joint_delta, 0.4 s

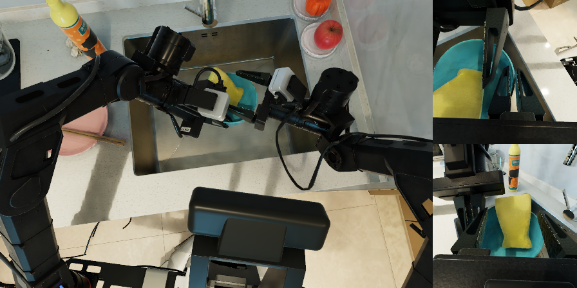R joints 32 111 -65 -48 42 -20, 412 20 191, 27 96 -12, 96 -27 -5, 67. L joints -30 109 -96 36 -36 71, 355 35 163, -10 -78 -61, -98 19 -8, 6. Camera 205 33 716, 18 2 -98, 12 -99 0

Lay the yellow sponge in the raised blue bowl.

R466449561491534505501 L500500500500500500494
